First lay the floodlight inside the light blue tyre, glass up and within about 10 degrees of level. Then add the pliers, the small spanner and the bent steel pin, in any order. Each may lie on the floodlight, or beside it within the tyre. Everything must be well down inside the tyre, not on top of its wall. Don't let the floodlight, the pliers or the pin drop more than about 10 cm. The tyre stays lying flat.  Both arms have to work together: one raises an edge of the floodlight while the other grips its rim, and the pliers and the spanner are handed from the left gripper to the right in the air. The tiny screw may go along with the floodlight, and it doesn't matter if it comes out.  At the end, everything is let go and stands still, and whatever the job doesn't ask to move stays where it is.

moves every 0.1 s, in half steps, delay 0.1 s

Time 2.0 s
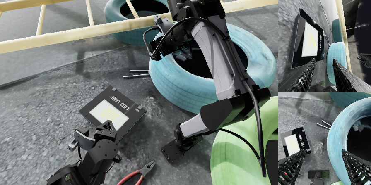C552 R521598375476586544587499550094 L468630314502540592532413537046

L495490501505494496500
L496492502504496498500
L497494501
L500496500
hold
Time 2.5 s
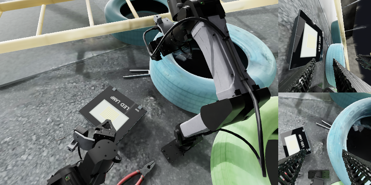C552 R521598375476586544587499550094 L468630314500538593530412536046

hold
hold
L523490500512498468500
L547480503524496435500
L575496491530500413500
L590510486531502400500
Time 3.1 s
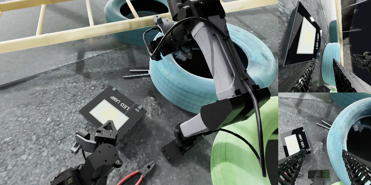C552 R521598375476586544587499550094 L473630313507530595511405529046

L582538484525506415500
L565552488520506431500
L540560496516504454500
L528560500514506469500
L514548508508506482500
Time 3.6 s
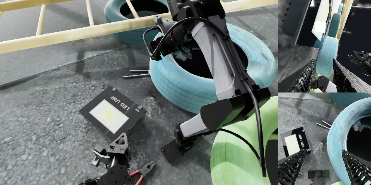C552 R521598375476586544587499550094 L484652309518523596489404526046

L507538511506508490500
L501514517505510491500
L489514522502510501500
L478512522500506504500
L473516521497504510500
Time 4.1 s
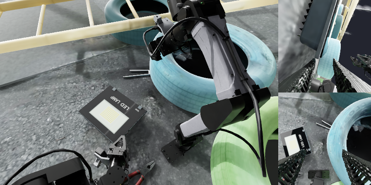C552 R521598375476586544587499550094 L480658312517522596485404524046

L486518512495506509500
L499514506495508509500
L509512501496510507500
L507512500498508508500
L507512500498508508500
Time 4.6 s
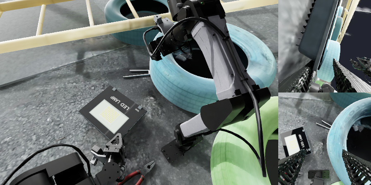C552 R521598375476586544587499550094 L478659313515523596486404525046

L507512500498508508500
L504510500497506505500
L503506502498504503500
L502504501
hold
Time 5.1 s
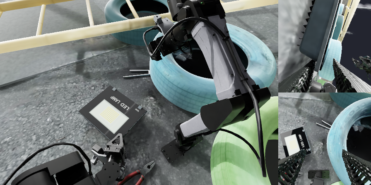C552 R521598375476586544587499550094 L478660313518524595489404526046

hold
hold
hold
hold
R479496508515476502500 L500500500500500500460
R459492515531452502500 L500502500500500500460
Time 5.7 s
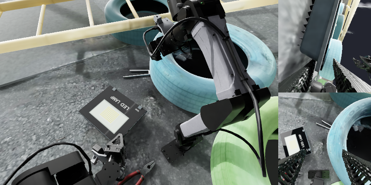C552 R521598375476586544586498551094 L479660313518524595490404527025

R443496510540432503500 L500500500500500500476
R434492501548420505500 L495516497494500506487
R431490494553418506500 L497526493491502511487
R430492489555416505500 L499534490487504513487
R428492488556418503500 L493524500485506510490
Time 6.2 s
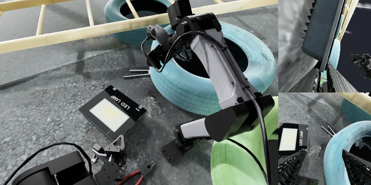C552 R513604374459578546559484579094 L479658314519522596487404524013

R429490486558418504500 L486518508483508509490
R430490484561420504500 L478504517482508503490
R434490482562420505500 L475492522484506500490
R434490477566422507500 L473480526485504494490
R436488474568424508500 L470474531488500488490
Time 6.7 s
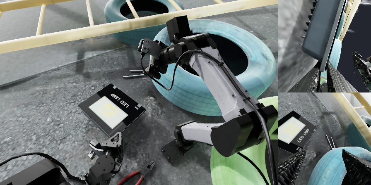C552 R504609372440566544520459589094 L476656317524527593488405530014

R438488470570426507500 L469464537492498486490
R439486469572426508500 L468458542494496483490
R442486468574428509500 L465448547498494480490
R443488466574430509500 L463440550501492479490
R446488461576432510500 L460426551508488479490
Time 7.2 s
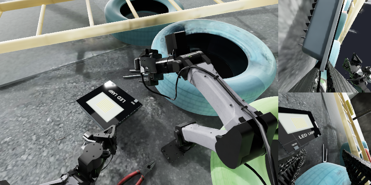C552 R496615367423552537487431571094 L470651323526530592483408535013

R448488458577434511500 L458414552515484479490
R454492456573438511500 L469424540517484482490
R456494457568442510500 L479434532518486485490
R467502462548454510500 L488438523517488487490
R477508468528468507500 L488440523517488487490
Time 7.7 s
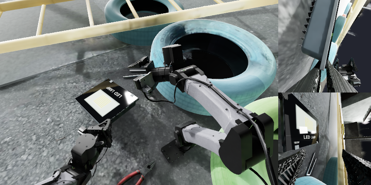C552 R489620361412540526470411535094 L466648327525530592478409535013

R485500475515478506500 L488440523519488488490
R487492478510484506500 L488440523519488488490
R490488482508488507500 L489442522518490490490
R490490482503490507500 L489444519517490491490
R491490483501490505500 L491448515517492494490
